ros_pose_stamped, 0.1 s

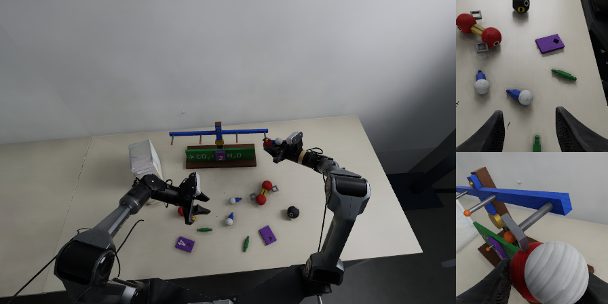R 481 -228 165, 63 74 -22, 67 -67 -31, 45. L 241 45 183, -6 -71 -70, -99 -3 11, 43. Camera -87 -25 983, 56 -3 -83, -9 -100 -3
right_pose: {position: {x: 0.4808, y: -0.2278, z: 0.1654}, orientation: {x: -0.754, y: -0.207, z: -0.516, w: 0.350}}
right_gripper: {position: 0.0450}
left_pose: {position: {x: 0.2406, y: 0.0454, z: 0.1829}, orientation: {x: 0.675, y: -0.627, z: 0.241, w: 0.305}}
left_gripper: {position: 0.0431}

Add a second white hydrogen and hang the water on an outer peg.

right_pose: {position: {x: 0.4878, y: -0.2258, z: 0.1648}, orientation: {x: -0.755, y: -0.207, z: -0.514, w: 0.349}}
right_gripper: {position: 0.0000}
left_pose: {position: {x: 0.2406, y: 0.0454, z: 0.1828}, orientation: {x: 0.675, y: -0.627, z: 0.241, w: 0.305}}
left_gripper: {position: 0.0438}
